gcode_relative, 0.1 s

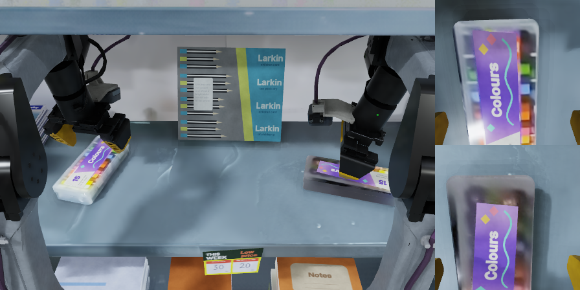R 317 -244 64, 9 22 -97, 96 -27 3, 93. L 346 233 70, 19 -10 -98, -27 -96 5, 93. Camera -253 -3 510, 80 0 -60, 0 -100 0

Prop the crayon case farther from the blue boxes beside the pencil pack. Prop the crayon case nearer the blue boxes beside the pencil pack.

T1 G91 G1 X0.0 Y0.0 Z0.0 A-0.1 B-0.1 C0.1 S93.0
T2 G91 G1 X0.1 Y-0.7 Z-0.4 A0.0 B0.0 C-0.2 S92.6
